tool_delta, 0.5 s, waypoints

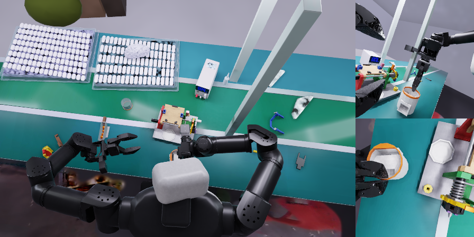R 38 1290 230, 1 100 0, 100 -1 5, 3. L -195 1150 284, 98 4 21, 4 93 -36, 91. Camera 1389, 0 94 34, 100 0 0

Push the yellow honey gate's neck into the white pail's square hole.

R499499509500500500497 L500500500500500500501
